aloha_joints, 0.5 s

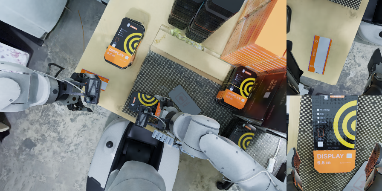R joints -48 -60 18 -106 -54 -21 59, 281 45 58, 5 51 -86, 100 1 6, 108. L joints 18 -2 6 -118 45 -40 -19, 277 272 139, 9 -50 -86, -99 -17 0, 108. Camera 337 107 708, -2 -1 -100, 30 -95 0
[0.310, -0.029, 0.108, -2.058, 0.787, -0.694, -0.333, 0.89, -0.844, -1.041, 0.321, -1.853, -0.938, -0.372, 1.027, 0.89]

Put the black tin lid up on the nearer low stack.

[0.310, -0.029, 0.108, -2.058, 0.787, -0.694, -0.333, 0.90, -0.848, -1.069, 0.309, -1.826, -0.956, -0.367, 1.019, 0.89]
